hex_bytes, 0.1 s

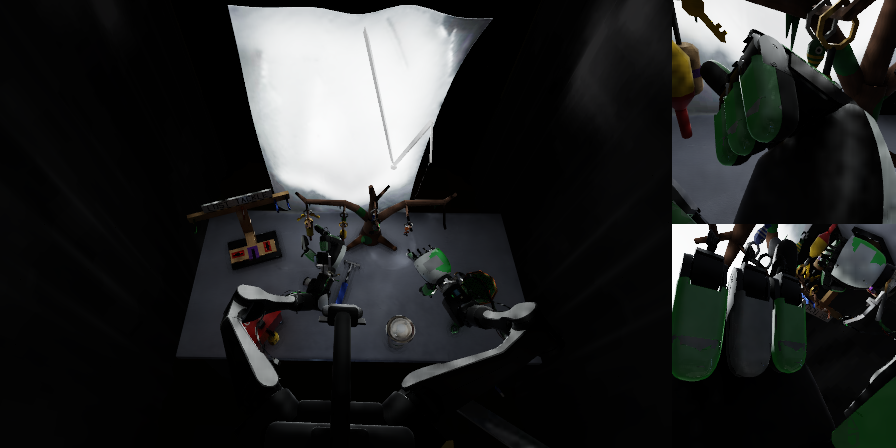R 261 1119 564, -61 77 19, 32 46 -83, 95, tips 33 134 68, 38 10 78, 23 75 5, 37 73 -8, 46 76 -27. L -91 1129 717, -69 -8 72, 72 -1 69, 42, tips 20 -105 82, 22 -37 85, 17 -74 18, 35 -74 8, 51 -73 -3. Camera 1291, 0 83 56, 100 0 0

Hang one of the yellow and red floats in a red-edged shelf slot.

8008008008008008000008008008008008008008008008008008008008008008008008008008008008009A2800800800800800800800800800800800800800800800
